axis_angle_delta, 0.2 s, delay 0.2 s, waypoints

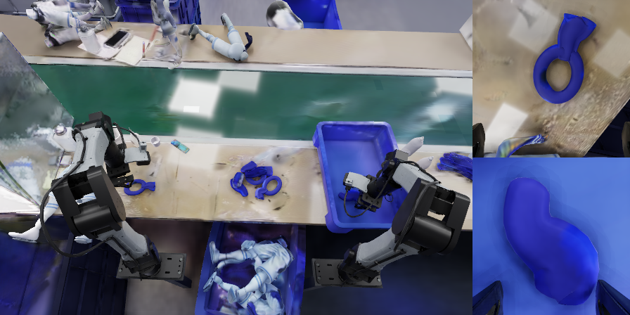R 250 -399 28, 6 12 -99, 92 -39 1, 66. L 280 430 114, 0 1 -100, -91 -40 -1, 97. Camera -107 48 922, 50 1 -87, 3 -100 1

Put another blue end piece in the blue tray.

right position: 1.0 1.0 9.0; rotation: 0.91 0.41 0.02 0.7; gripper: 6.6
left position: 0.0 0.1 0.0; rotation: 0.58 0.63 0.52 0.7; gripper: 9.8
